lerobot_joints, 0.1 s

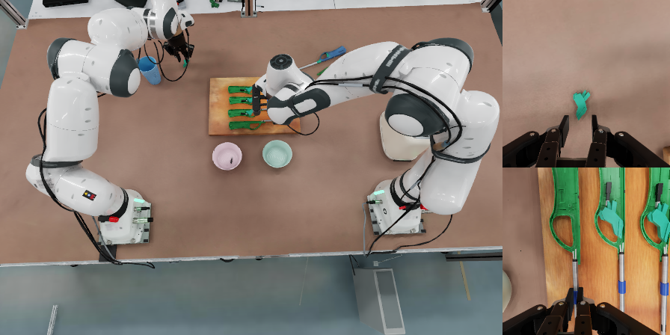R joints 64 25 -12 -123 10 146 -44, 348 -84 48, -1 -1 -100, 100 -1 -1, 9. L joints -29 47 14 -85 -13 129 1, 681 321 45, 0 0 -100, -19 -98 0, 34. Camera -230 25 1098, 33 0 -94, -4 -100 -1
{"right_j1.pos": 64.0, "right_j2.pos": 24.9, "right_j3.pos": -12.1, "right_j4.pos": -122.8, "right_j5.pos": 10.4, "right_j6.pos": 145.6, "right_j7.pos": -44.2, "right_grip.pos": 10, "left_j1.pos": -28.9, "left_j2.pos": 46.9, "left_j3.pos": 13.7, "left_j4.pos": -85.3, "left_j5.pos": -12.6, "left_j6.pos": 129.4, "left_j7.pos": 0.7, "left_grip.pos": 38}

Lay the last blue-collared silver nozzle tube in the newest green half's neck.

{"right_j1.pos": 63.9, "right_j2.pos": 25.3, "right_j3.pos": -12.0, "right_j4.pos": -122.7, "right_j5.pos": 10.5, "right_j6.pos": 146.3, "right_j7.pos": -44.4, "right_grip.pos": 0, "left_j1.pos": -28.9, "left_j2.pos": 46.9, "left_j3.pos": 13.7, "left_j4.pos": -85.3, "left_j5.pos": -12.6, "left_j6.pos": 129.4, "left_j7.pos": 0.7, "left_grip.pos": 38}
